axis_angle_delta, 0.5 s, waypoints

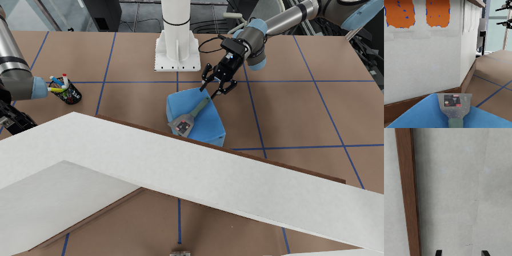R 641 -344 346, 66 73 -19, -15 -12 -98, 51. L 435 114 210, 68 -64 -35, -69 -73 0, 51. Camera 803 9 703, -41 7 -91, 6 100 5

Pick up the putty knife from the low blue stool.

right position: -0.6 0.3 -0.2; rotation: -0.53 0.78 -0.33 0.2; gripper: 5.1
left position: -0.1 0.1 0.4; rotation: 0.87 0.37 -0.31 0.1; gripper: 5.1
